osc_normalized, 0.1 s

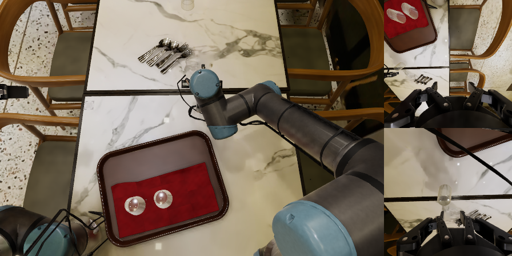R 533 -47 135, 48 -2 -88, 3 100 0, 49. L 369 445 406, 45 1 -89, 1 100 2, 87. Camera 74 -1 974, 32 -1 -95, -2 -100 1

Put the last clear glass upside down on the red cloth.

[-0.033, -0.017, -0.021, 0.000, 0.000, 0.000, -1.00, 0.000, 0.000, 0.000, 0.000, 0.000, 0.000, -1.00]
